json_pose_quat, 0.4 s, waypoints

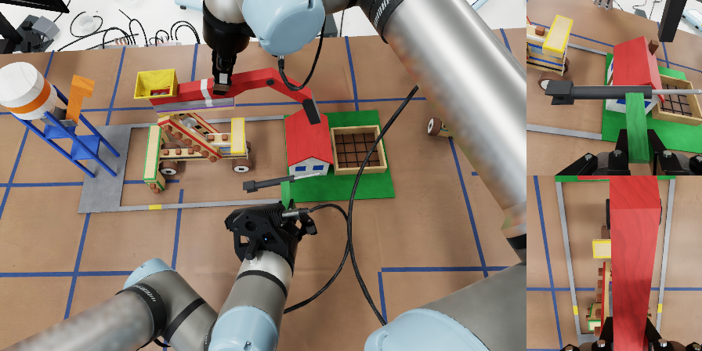R 610 89 319, -1 26 -97, -100 -2 1, 24. L 405 -33 200, 77 -20 -60, 2 -94 34, 18. Camera 192 -19 828, 41 5 -91, 0 -100 -5
{"right": {"position": [0.610, 0.089, 0.319], "rotation": [0.089, -0.709, 0.693, 0.095], "gripper": 0.024}, "left": {"position": [0.405, -0.033, 0.200], "rotation": [0.151, 0.892, 0.080, 0.419], "gripper": 0.018}}

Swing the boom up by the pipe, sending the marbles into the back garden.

{"right": {"position": [0.611, 0.056, 0.330], "rotation": [0.093, -0.708, 0.693, 0.098], "gripper": 0.000}, "left": {"position": [0.405, -0.033, 0.199], "gripper": 0.000}}
